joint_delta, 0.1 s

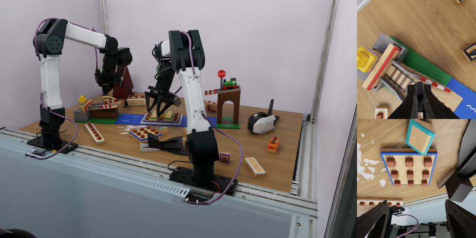R joints 41 121 105 -84 -24 68, 235 -12 105, -38 20 -90, -49 -87 2, 66. L joints -16 96 76 -66 -27 -67, 325 293 122, 19 41 -89, 80 -59 -10, 5. Camera -722 -550 503, 85 38 -37, 41 -91 0

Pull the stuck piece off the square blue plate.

R500500500500500501501 L502491528517466502495
